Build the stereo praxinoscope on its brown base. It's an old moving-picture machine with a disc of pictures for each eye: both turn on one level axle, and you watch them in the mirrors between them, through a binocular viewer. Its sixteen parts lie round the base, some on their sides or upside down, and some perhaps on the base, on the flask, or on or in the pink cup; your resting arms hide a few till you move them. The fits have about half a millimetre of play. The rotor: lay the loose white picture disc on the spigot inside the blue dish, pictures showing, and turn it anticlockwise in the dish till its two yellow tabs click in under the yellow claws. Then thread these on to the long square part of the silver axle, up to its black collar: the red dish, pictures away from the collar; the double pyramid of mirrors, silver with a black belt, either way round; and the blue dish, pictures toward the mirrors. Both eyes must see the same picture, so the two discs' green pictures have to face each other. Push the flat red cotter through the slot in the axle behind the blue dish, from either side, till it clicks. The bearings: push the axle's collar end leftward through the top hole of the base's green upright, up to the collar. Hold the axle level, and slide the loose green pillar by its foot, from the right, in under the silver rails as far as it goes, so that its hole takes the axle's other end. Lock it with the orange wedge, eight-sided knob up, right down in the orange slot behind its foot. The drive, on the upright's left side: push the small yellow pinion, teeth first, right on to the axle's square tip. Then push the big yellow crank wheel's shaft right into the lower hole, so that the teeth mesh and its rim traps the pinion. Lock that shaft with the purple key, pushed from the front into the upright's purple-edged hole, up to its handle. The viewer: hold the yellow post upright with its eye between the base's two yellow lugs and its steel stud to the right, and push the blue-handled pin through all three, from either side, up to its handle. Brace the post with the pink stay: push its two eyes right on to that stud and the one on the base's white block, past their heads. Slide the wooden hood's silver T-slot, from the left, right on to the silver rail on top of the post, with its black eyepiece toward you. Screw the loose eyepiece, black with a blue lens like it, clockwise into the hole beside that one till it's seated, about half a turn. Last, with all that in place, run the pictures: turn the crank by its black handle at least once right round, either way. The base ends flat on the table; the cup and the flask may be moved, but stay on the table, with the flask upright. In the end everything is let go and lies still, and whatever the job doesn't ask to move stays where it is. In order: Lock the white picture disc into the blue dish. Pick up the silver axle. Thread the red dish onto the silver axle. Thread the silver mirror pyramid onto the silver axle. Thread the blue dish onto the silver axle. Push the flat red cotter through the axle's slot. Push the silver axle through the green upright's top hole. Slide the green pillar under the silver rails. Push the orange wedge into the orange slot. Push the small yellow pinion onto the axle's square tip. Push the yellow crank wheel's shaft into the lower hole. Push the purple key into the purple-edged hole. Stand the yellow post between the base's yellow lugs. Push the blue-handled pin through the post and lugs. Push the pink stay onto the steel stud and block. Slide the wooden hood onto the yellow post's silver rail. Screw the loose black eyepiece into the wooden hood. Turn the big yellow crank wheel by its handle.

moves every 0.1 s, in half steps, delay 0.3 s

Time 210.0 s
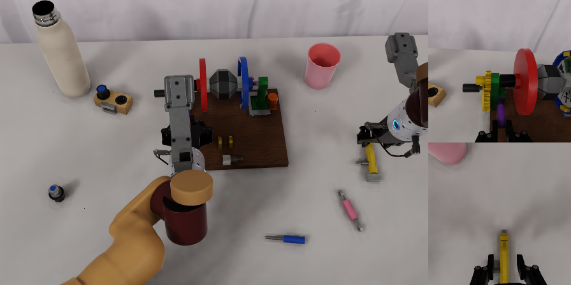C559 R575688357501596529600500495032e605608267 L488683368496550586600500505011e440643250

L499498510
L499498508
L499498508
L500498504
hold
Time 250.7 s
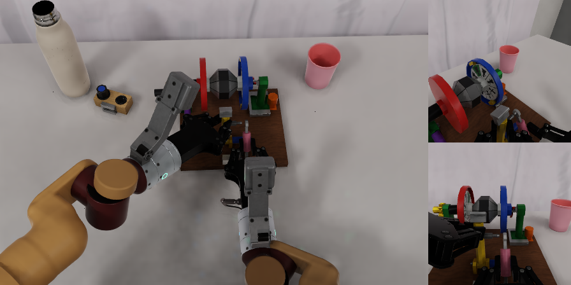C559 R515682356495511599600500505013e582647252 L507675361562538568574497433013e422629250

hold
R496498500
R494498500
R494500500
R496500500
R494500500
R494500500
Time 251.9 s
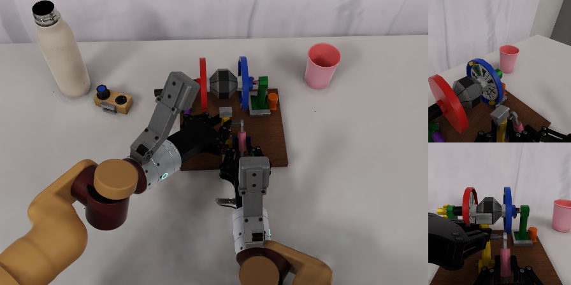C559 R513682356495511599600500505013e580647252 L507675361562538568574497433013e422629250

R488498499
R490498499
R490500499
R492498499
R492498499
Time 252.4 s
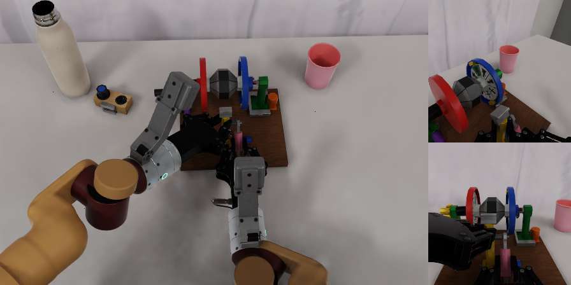C559 R511682356495511599600500505013e578647253 L507675361562538568574497433013e422629250

R492498499
R492498499
R492498499
R492498499
R492498499
R492498499
R492498499
R492498499
R492498499
R492498499
R492498499
R492498499500498498516 L500500500500500500515
R492498497500498498516 L500500500500500500515
R494498498500500500512 L502500500500500500512
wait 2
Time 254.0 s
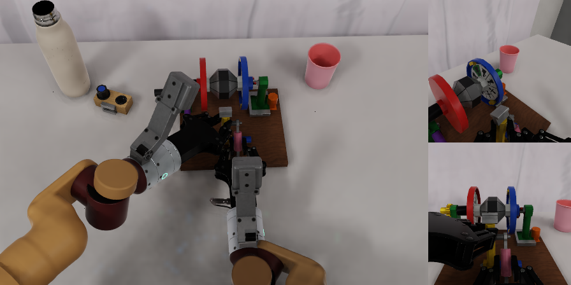C559 R510682356495511599600500505026e578647253 L507675361562538568575497433024e422629250

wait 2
L493496491
L483490483
L479488479
L484486477
L467490482490490503511
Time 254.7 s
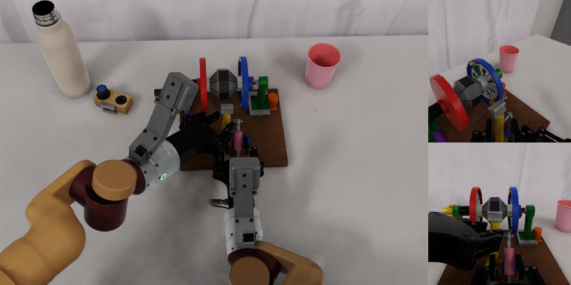C559 R510682356495511599600500505027e577647253 L505674359562539568575497434027e420629249

L451492487481480509511
L442492502485480509506
L439496516489484507500
L445502516490486505500
L444502522492486505500
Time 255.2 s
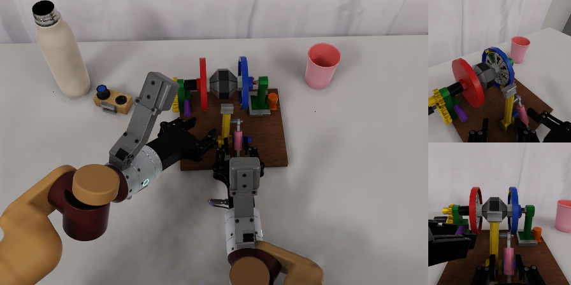C559 R510682356495511599600500505027e577647253 L496673356554547570581495441036e414626245

L438506528492486505500
L440506528492486505500
R500492494 L440508530492486505500e506504504
R501484488 L440510532492486505500e510506507
R499484486 L446510528494488504500
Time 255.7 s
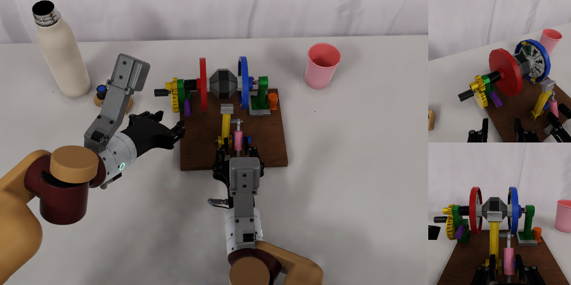C559 R510682356495511599600500505027e578647253 L479674362540557571589495454037e413624246

R499484486 L446510530494488504500
R499484484 L442512534492486505500
R499488484e511510483 L446510530494486506500
R507486480490494497500e533504482 L446510532494486506500
R516484477478490495500 L442514534492484505500
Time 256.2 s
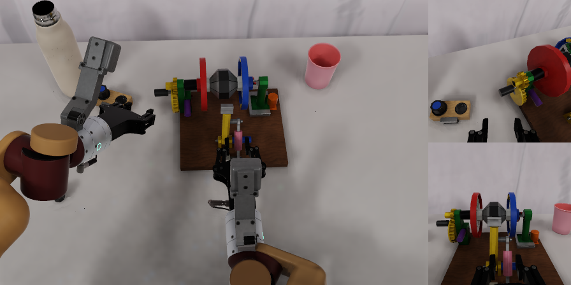C559 R510677353496511599600500504027e581647252 L464678370529564571594497465037e415623248

R517474481482490495500 L446510532494484506500
R525466484482490497500 L446512532496488504500
R537464481478488497500 L443514536496492504500
R539460485484490497500 L446514532496494504500
R545460485484490497500e559476484 L471504518
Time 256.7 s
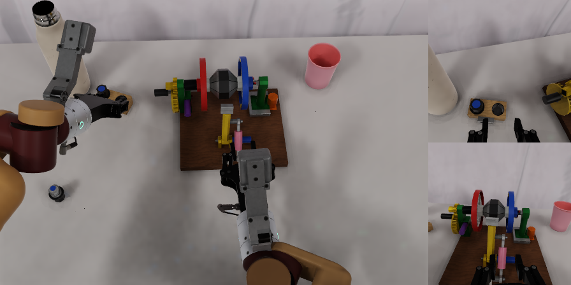C559 R514674348489527596599496512027e592644250 L451681378517569570597499477037e420622254

R553462484480488495500e563470480 L490500505
R559464486482492495500
R557464486484490497500
R559460488484488497500
R563460490484490495500
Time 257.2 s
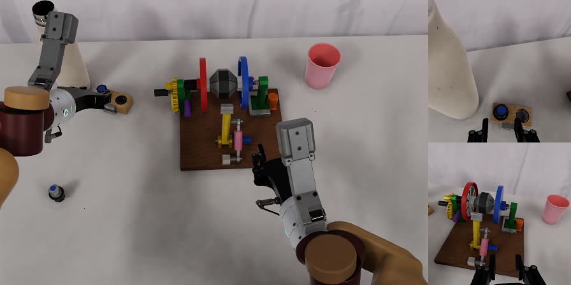C559 R525667343483543588598495522027e606637247 L444683382514571569598500480037e424620257

R563460490484490495500
R565462490484490495500
R565462492486492495500
R563464492484490497500
R561466492482488497500
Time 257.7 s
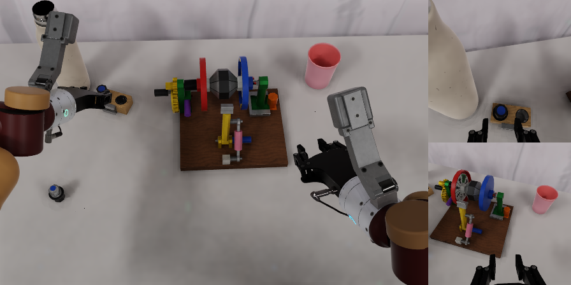C559 R541659339475560576594496534027e621624242 L444683382514571569598500480037e424620257

R558468498484490495500
R536480500492496497500
R528484502498498500500
R524488496496496500500
R530486498
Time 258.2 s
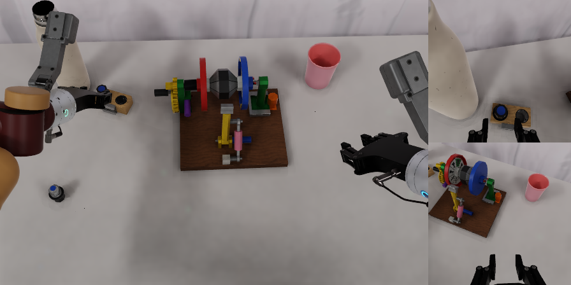C559 R555652337471571564591498542027e629613238 L444683382514571569598500479037e424620257

R522488498498500500500
R516492497496498500500
R514492499
R516492499
R514494499498500500500
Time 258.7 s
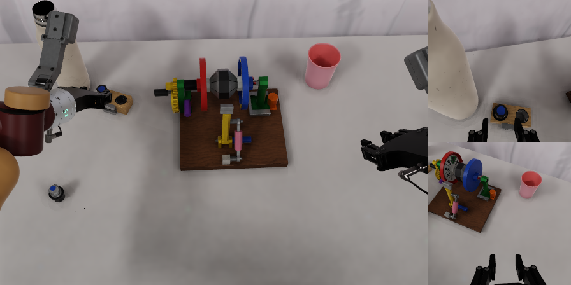C559 R560650336470573561590500544027e631610236 L444683382514571569598500479037e424620257

R514494499
R508494499
R504496500
Re502488502
Re502488502
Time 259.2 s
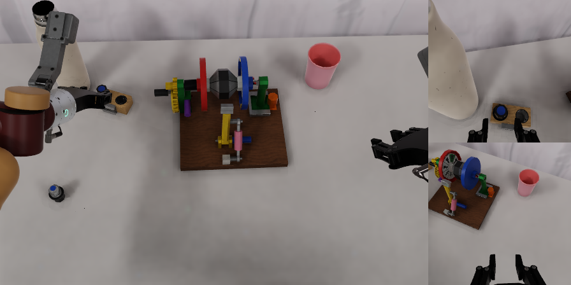C559 R563648335470574560590500544027e632608234 L444683382514571569598500479037e424620257

hold
hold
hold
hold
hold
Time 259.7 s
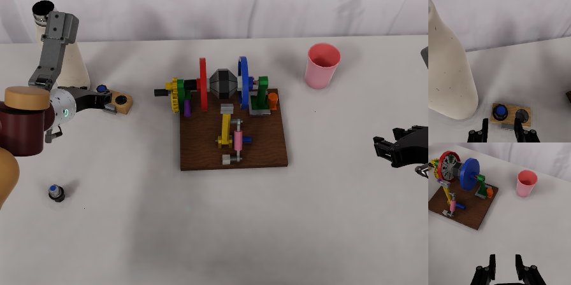C559 R563648335470574560590500544027e632607234 L444683382514571569598500479037e424620257

hold
hold
L501510508
L503516514
L499518514
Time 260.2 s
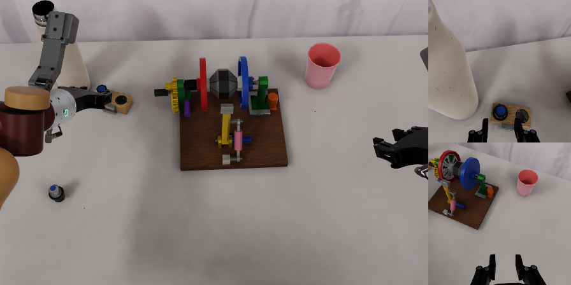C559 R563648335470574560590500545027e632606234 L444683382514571569598500479037e425620258

L493510510
L495510508
L497510508500498500500
L499512508
L495510508
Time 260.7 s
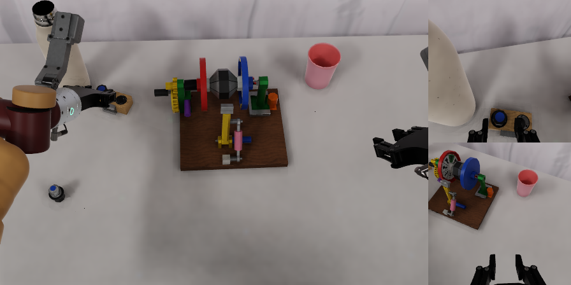C559 R563648335470574560590500545027e632606234 L445686385515571569598500479037e429620261

L495508508
L495508508
L498506506500498500463
L496504502500498500463
L494502500500498500477
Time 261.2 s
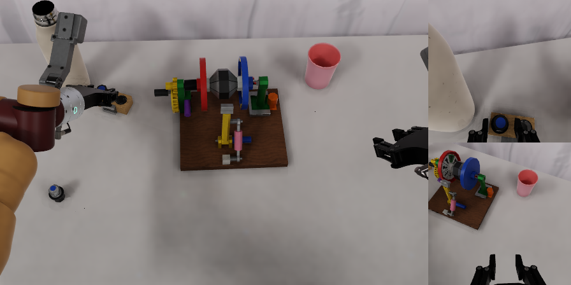C559 R563648335470574560590500545027e632606234 L446688387515571569598500479037e433620263

L496502500500498500480
L496500500500500500480
L498500498500500500480
L496502500
hold
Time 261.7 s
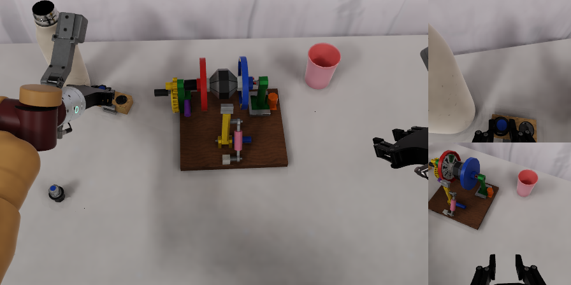C559 R563648335470574560590500545027e632606234 L446688387515570569598500480020e434620263

hold
hold
hold
L500490498
L500478498
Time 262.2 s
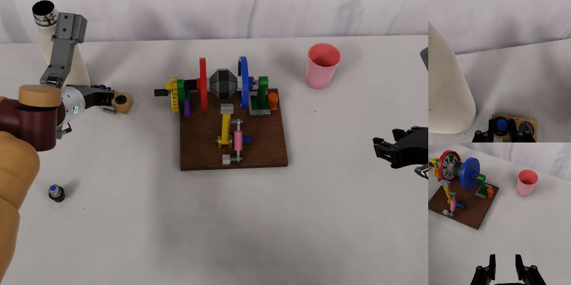C559 R563648335470574560590500545027e632606234 L445688387514570570598500480021e433620263

L500470502
L502468504
L510444499514494499490
L516422495528488498490
L543418483534492494490
L560420474534492494490
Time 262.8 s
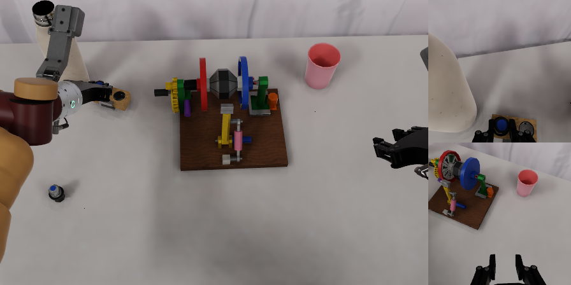C559 R563648335470574560590500545027e632606234 L445682387513570571598501482021e430620261

L570428467530492496490
L579432463530492496490
L581440459530492494490e506544472
L583446458530492496490e515546479
L577460459526494496490
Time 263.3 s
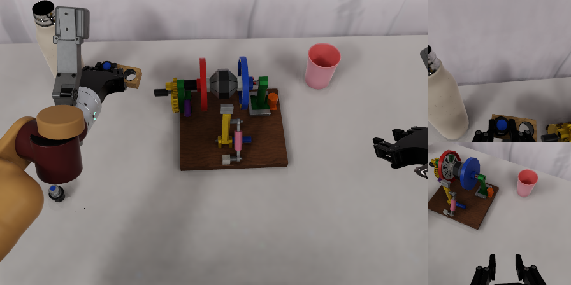C559 R563648335470574560590500545027e632606234 L457661381504543590600502495021e420627250

L571470465522496496490
L558480470518496495490
L564484468522496496490
L564488466526494496490
L556500472518496497490
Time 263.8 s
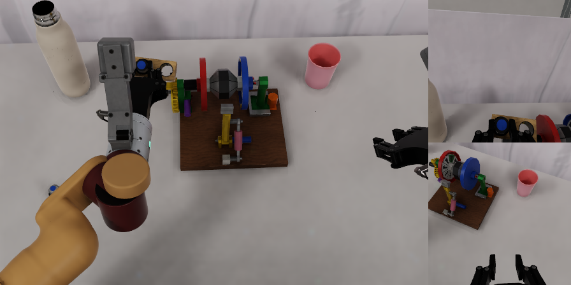C559 R563648335470574560590500545027e632606234 L474650372498521598600500502021e425636247

L550510475520494497490
L546514477526492496490e557540492
L539524483516496497490e545532491
L517530491512496499490
L510526495516496499490
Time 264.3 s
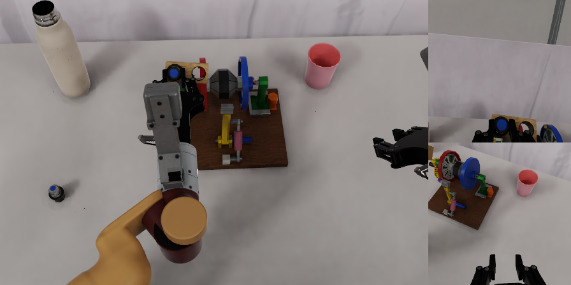C559 R563648335470574560590500545027e632606234 L489648365493497600600496507021e434643246

L515534493514496499490
L510528495512496499490
L506520498508498499490
L504516500
L504514500
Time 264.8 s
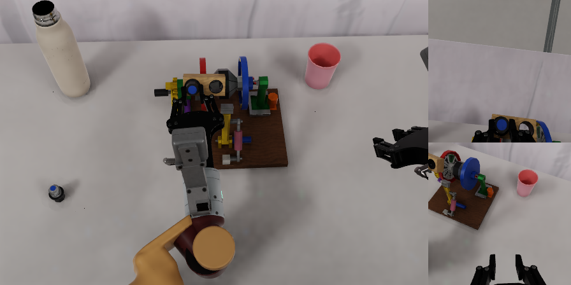C559 R563648335470574560590500545027e632606234 L493654363489484598599493510021e443649245

L506514498
L504514500
L504514500
L502508500
hold
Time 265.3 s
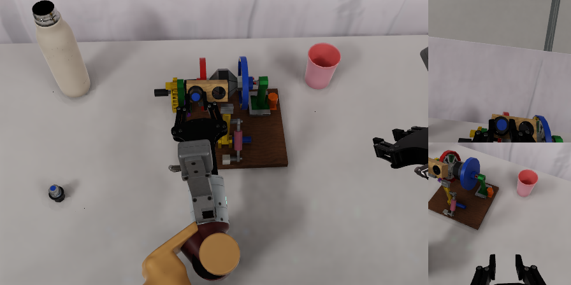C559 R563648335470574560590500545027e632606234 L493658363489483598599492510021e447650245

hold
hold
L506500496
L508504495
L506504494
L504504498
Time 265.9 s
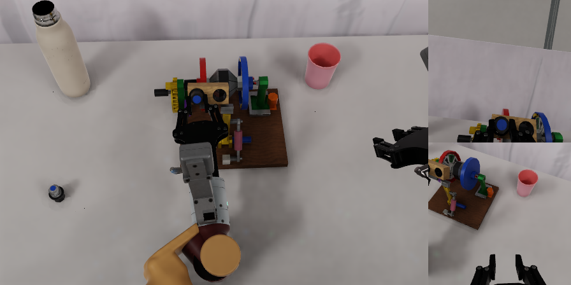C559 R563648335470574560590500545027e632606234 L494659363489482598599492510021e448650245

L506502498
L508500499
L506500500
L506500500
L508500501
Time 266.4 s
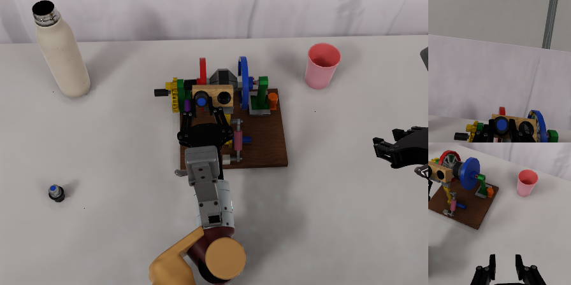C559 R563648335470574560590500545027e632606234 L496660362489483598599492510021e449650245

L508498501
L504498500
hold
hold
hold
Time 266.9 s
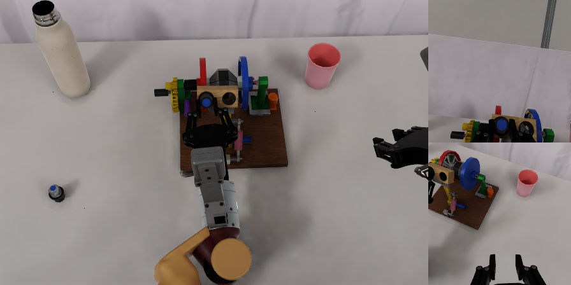C559 R563648335470574560590500545027e632606234 L498660362489483598599492510020e451650245

L504498500500498502508
L510498501500496504500
L514500501
L514500501
L512500501
L512500501
L510500501
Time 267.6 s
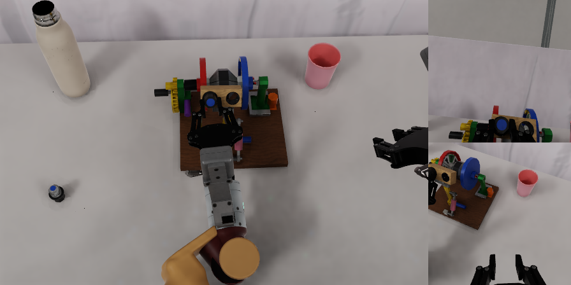C559 R563648335470574560590500545027e632606234 L500660362487483598599494512021e453650246

L508500501
L506500500
L506500500
hold
hold
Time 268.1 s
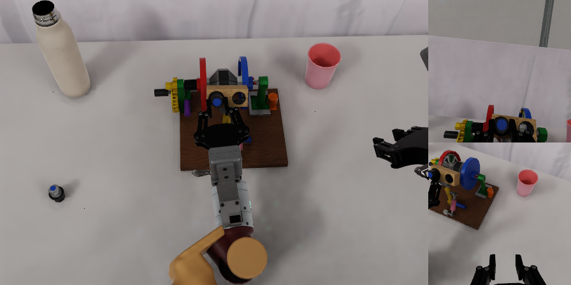C559 R563648335470574560590500545027e632606234 L502660362488483598599494512021e455650247

hold
hold
L502498498500500500514
L502498498500500500513
L500500500500500500508
hold
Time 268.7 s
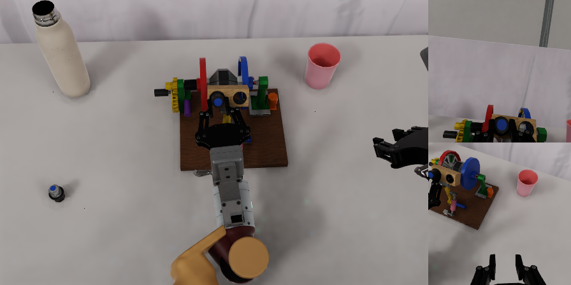C559 R563648335470574560590500545027e632606234 L503660362487483598599494512025e456650247

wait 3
L501504488
L502506474
L504508468
L506508468
L483500461
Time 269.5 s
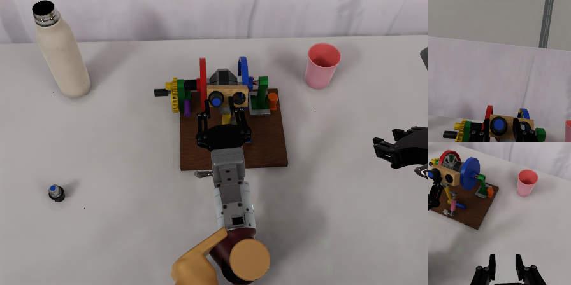C559 R563648335470574560590500545027e632606234 L503660360487482598599494512032e454651246

L459494451
L455492457
L456498465492510501500e429508449
L444506470484518505500e404496443
L445506478486512503500
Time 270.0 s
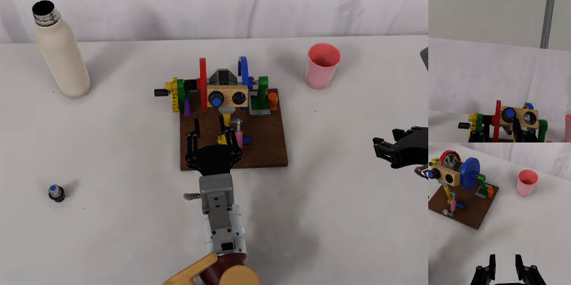C559 R563648335470574560590500545027e632606234 L497660350487482598599494512032e444652239

L453502479488512503500
L445508476486516505500
L439508480485516507500
L443508480488516505500
L437510480488516505500
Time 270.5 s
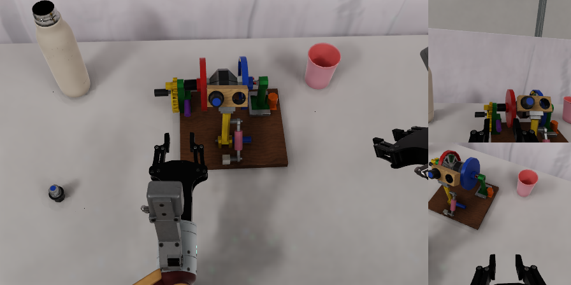C559 R563648335470574560590500545027e632606234 L483662344502496600600500498032e424648229

L437512480488516505500
L437512482488516505500
L435514482488516505500e451448459
L437512484488514505500e459452461
L437516484487514507500
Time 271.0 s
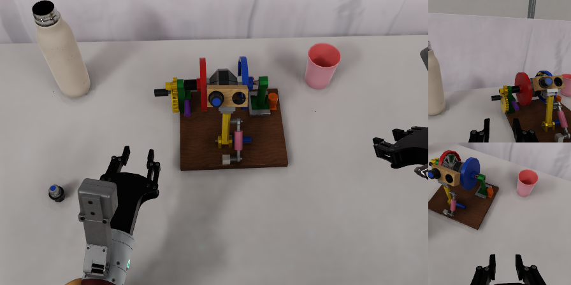C559 R563648335470574560590500545027e632606234 L468666339518509598598503482032e406634220

L435518484487516507500
L433520485488514505500
L433520485487516507500
L431522485487518507500
L433520489489516507500
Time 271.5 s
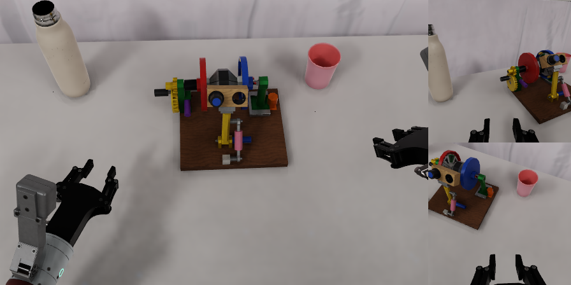C559 R563648335470574560590500545027e632606234 L454670335531521593595505468032e397622213

L434522492487518507500
L438522492485518507500
L442516494489512507500
L458516495492514505500
L466516496490514505500
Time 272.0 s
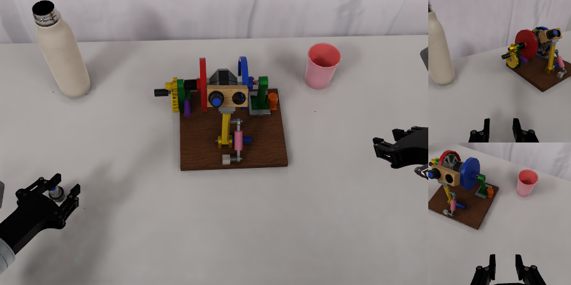C559 R563648335470574560590500545027e632606234 L438678331547535581586504449032e393613210

L470514500492512505500
L476508500494510504500
L482506501496506502500
L488506501496506502500
L492510501494510502500
